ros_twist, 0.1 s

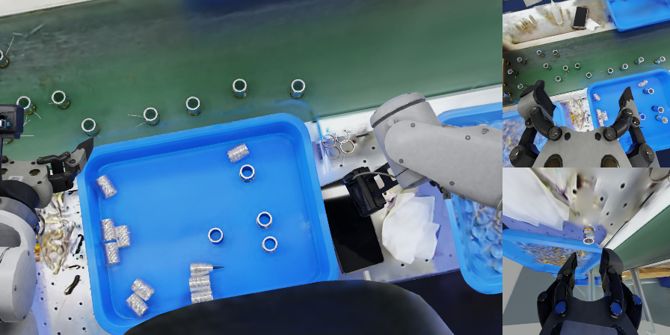R 394 -306 71, 11 -33 -94, 95 31 0, 43. L 452 244 223, 80 -11 -59, -15 -99 -1, 121. Camera 185 -2 1039, 23 -3 -97, -13 -99 0

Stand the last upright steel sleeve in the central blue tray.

right_twist: {linear: {x: 0.015, y: -0.017, z: -0.074}, angular: {x: -0.03, y: -0.01, z: 0.01}}
right_gripper: {position: 0.042}
left_twist: {linear: {x: 0.000, y: 0.000, z: 0.000}, angular: {x: 0.00, y: 0.00, z: 0.00}}
left_gripper: {position: 0.121}
